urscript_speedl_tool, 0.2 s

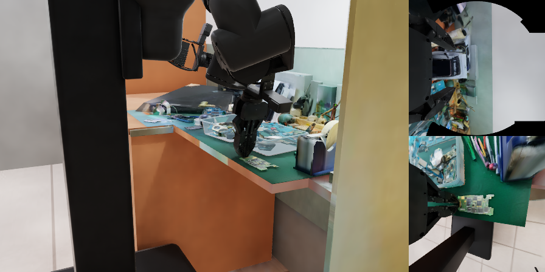R 104 307 963, -10 98 17, -87 0 -49, 9. L 141 117 1391, 93 28 25, 26 0 -96, 108. Camera 322, 0 26 97, 100 0 0

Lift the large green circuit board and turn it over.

speedl(in_tool([0.077, 0.007, -0.013, 0.03, 0.16, 0.01]), a=5) # right
rq_move(234) # right
speedl(in_tool([0.000, 0.000, 0.000, 0.00, 0.00, 0.00]), a=5) # left
rq_move(0) # left
